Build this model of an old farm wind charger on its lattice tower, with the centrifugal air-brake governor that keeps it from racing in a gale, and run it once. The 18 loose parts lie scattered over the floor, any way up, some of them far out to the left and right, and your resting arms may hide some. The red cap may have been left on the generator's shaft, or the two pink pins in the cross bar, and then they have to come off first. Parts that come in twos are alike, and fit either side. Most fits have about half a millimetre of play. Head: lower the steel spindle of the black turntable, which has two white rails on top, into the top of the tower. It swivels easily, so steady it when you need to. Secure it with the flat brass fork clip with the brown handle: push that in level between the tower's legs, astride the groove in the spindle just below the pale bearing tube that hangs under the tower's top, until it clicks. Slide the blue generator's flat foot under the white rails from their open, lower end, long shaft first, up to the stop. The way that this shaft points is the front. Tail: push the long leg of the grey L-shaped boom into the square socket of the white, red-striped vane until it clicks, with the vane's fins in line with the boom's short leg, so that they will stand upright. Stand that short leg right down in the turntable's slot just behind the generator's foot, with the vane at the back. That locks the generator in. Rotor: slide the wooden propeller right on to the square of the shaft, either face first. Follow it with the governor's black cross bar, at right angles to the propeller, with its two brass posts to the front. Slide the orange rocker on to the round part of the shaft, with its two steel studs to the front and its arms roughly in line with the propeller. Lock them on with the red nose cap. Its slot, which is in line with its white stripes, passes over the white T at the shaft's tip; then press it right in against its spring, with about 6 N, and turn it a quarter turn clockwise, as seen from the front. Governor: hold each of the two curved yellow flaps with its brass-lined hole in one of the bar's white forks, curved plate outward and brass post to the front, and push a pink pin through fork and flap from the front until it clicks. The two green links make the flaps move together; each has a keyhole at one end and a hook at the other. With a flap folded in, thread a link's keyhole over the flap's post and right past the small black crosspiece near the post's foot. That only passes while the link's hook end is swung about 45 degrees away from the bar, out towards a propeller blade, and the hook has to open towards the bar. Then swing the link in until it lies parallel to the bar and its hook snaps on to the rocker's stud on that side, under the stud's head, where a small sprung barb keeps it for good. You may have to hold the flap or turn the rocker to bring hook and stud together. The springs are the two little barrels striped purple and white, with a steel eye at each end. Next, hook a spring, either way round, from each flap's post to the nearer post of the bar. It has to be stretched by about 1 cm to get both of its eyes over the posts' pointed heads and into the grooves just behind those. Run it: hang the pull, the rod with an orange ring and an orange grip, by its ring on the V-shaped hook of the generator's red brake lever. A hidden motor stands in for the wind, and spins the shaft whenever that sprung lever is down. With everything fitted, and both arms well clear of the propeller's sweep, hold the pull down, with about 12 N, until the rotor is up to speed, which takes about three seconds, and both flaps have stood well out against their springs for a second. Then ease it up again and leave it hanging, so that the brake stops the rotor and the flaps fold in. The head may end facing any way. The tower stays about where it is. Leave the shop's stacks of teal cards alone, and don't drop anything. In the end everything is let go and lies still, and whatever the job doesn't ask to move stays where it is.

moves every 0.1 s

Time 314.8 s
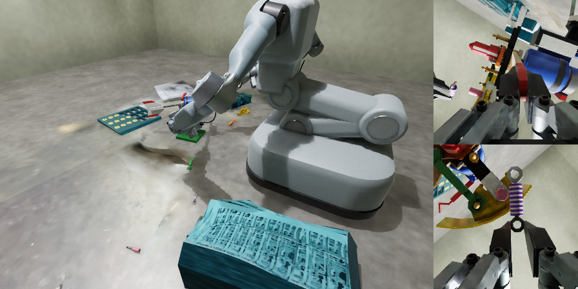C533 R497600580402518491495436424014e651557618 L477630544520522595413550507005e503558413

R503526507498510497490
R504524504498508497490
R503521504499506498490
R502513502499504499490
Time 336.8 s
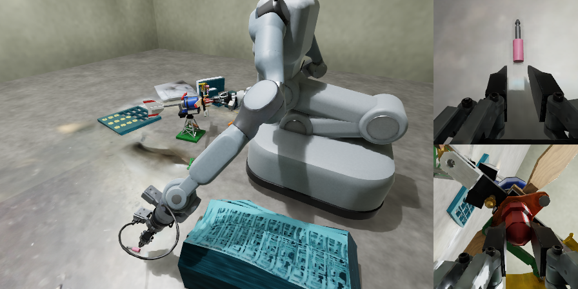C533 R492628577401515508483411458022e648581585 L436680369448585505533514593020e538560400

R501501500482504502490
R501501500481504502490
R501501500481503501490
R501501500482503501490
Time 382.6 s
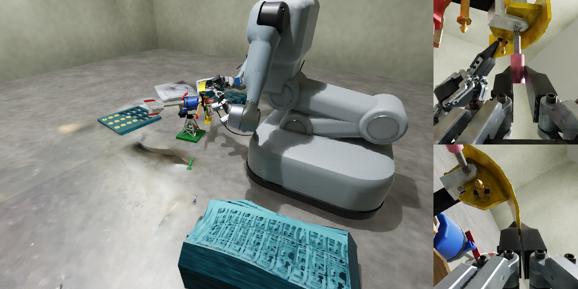C533 R482604591418481446490412546003e592543645 L495606572445465576481417448012e529589437

Re493496501 L495500500
Re493496501 L495501500
L496501500
L496501500
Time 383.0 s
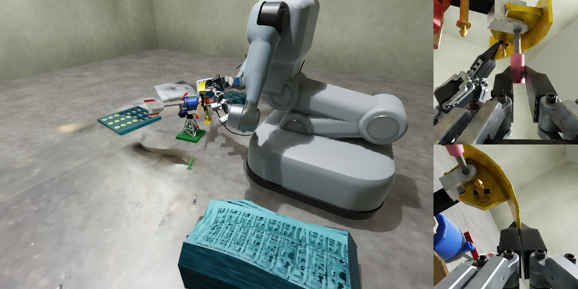C533 R482604591418481446490412547003e591542645 L494606573445465575481417447012e528589437

L495501500
L494501500
L494501500
L495501500
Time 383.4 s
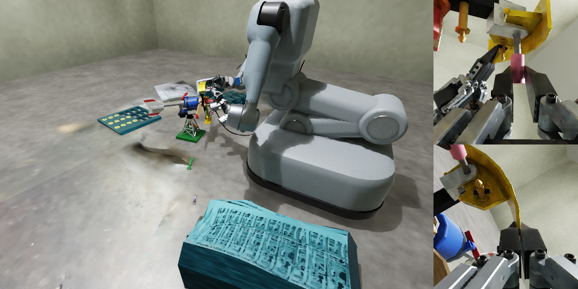C533 R482604592418481446490412547003e591542645 L493606573444465575481417447012e528589437

L495501500
L494501500
Re494497500 L493501500
Re494497500 L492501500
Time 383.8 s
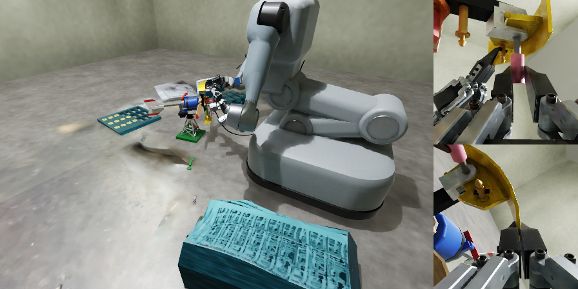C533 R482604592418481447490412547003e590541645 L491606573445465575481417447012e527589437

L491502500
L492502500
L493502500
L493502500
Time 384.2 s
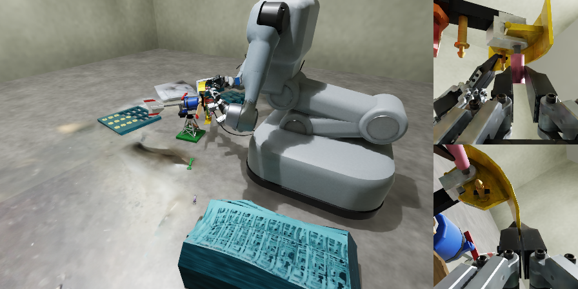C533 R482604592418481446490412547003e590541645 L489606573445465575481417447012e526589438

L492502500
L492502500
L491502499
L493502499
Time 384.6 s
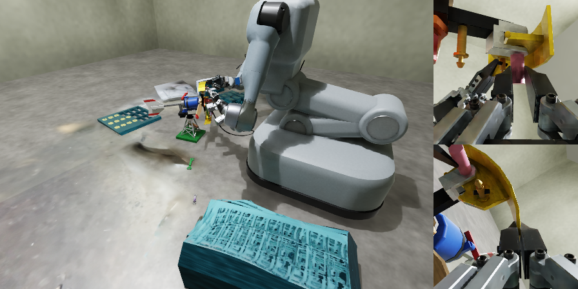C533 R482604592418481446490412547003e589541645 L488607573445465576481417447012e526589438

L496502499
L497501499
L496501499
L496501499
L497501499
L497501499
L497501499
L497501499
R500500500500500500514 L498501499499500501514
R500500500500500500512 L498501499499500501509
R500500500500501500509 L499501500499500500506
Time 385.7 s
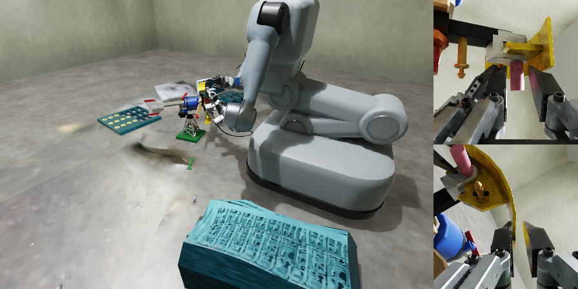C533 R482604591418481446490412546013e589541645 L486608572445465576482416448020e525589437

L503499502
L503498502
R499499502 L503499501
L503499501
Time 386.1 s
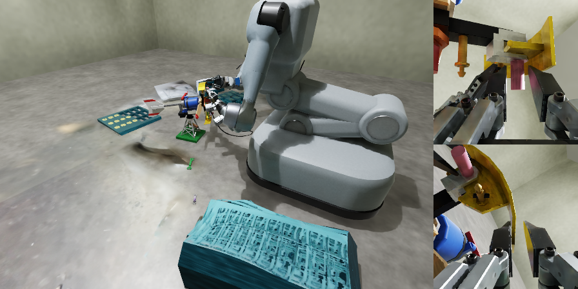C533 R482604591418481447490412547014e589541645 L486607573445465576482416448020e525589437

L502499501
hold
hold
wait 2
R511502507 L507505490496500502500
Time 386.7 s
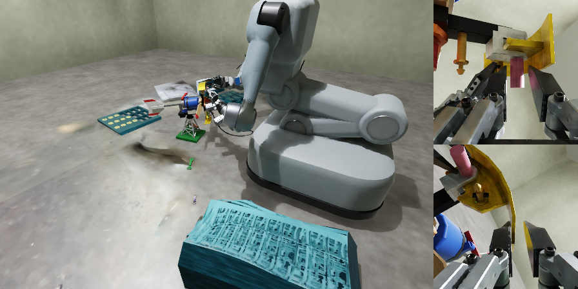C533 R483604592417481447490412547014e590541645 L487607573445466576482416449020e525588436

R521505514 L514510480493500504500
R525507513504500505500 L509515471489500497500
R523505508508500510500 L501513468487499490500
R515503502510500512505 L495507469488499487500
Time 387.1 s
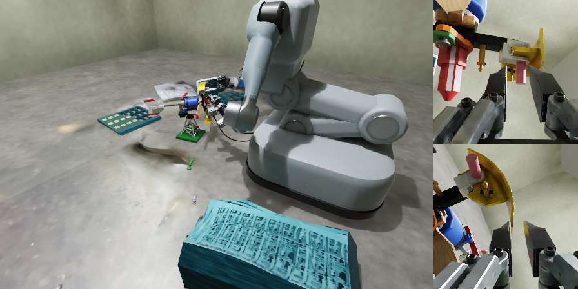C533 R492605596420477445500408540015e594542645 L489614561443483580476410464020e524580424

R508500497512500513505e507514495 L492503472490498485500
R504499492512500514500e507517494 L489502473490498485500e502472466
R503498494511501515500 L490503474490499485500e504471468
R503499493511500515500 L488503472490498485500
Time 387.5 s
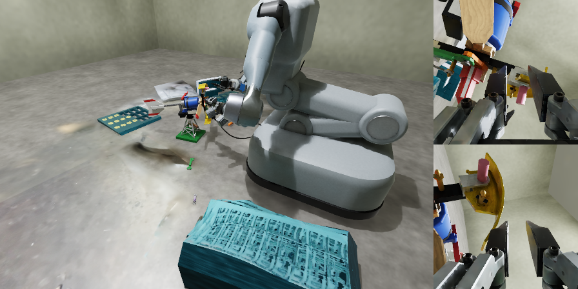C533 R494604593425470441520405523018e595547643 L485618550440510580456413478020e524569411

R503498491511500514500 L489503473490498485500
R504499491512500514500e505514494 L489502474490498485500
R504499491512500514500e507515493 L489502474490498485500e505471478
R503498494511501515500 L489503475490499486500e511474479
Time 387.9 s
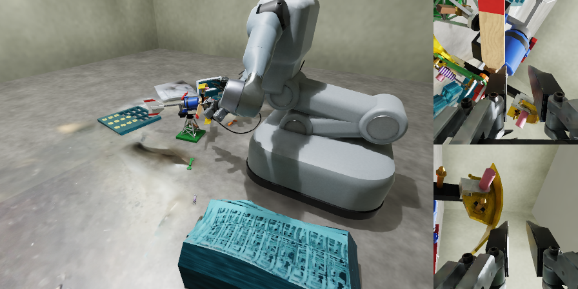C533 R495603590432466436540409506018e596551641 L482621540444537575436423490020e523557402

R503498492511500515500 L487505472490498486500
R503499491511500514500 L487512474490498487500
R503499492511500513500e504509495 L487519474491497487500e540504494
R502499494507499508500e507509495 L489515481494497491500e532508498
